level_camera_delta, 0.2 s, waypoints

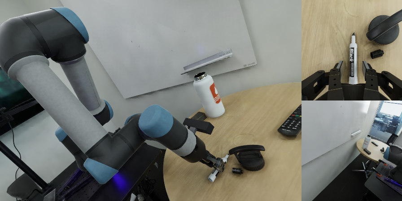R 5 415 371, 28 94 20, 57 1 -82, 38. Camera 455, -17 31 94, 88 48 0

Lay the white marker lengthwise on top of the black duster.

R506513503500500500501
